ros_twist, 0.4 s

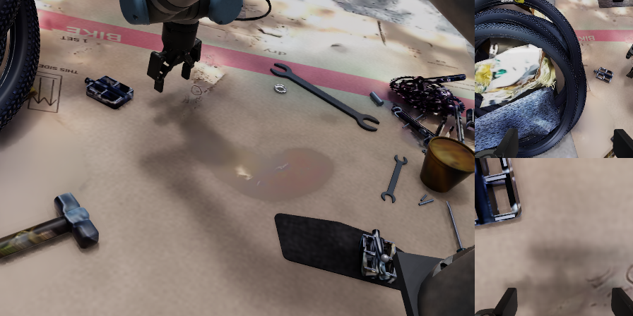R 714 -5 67, 0 1 -100, 81 -59 0, 88. L 368 441 749, 48 -1 -88, -1 -100 0, 87. Camera -237 -61 708, 75 -11 -66, 3 -98 20

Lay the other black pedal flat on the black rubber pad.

right_twist: {linear: {x: -0.019, y: 0.216, z: -0.006}, angular: {x: 0.00, y: 0.00, z: 0.30}}
right_gripper: {position: 0.088}
left_twist: {linear: {x: 0.000, y: 0.000, z: 0.000}, angular: {x: 0.00, y: 0.00, z: 0.00}}
left_gripper: {position: 0.087}
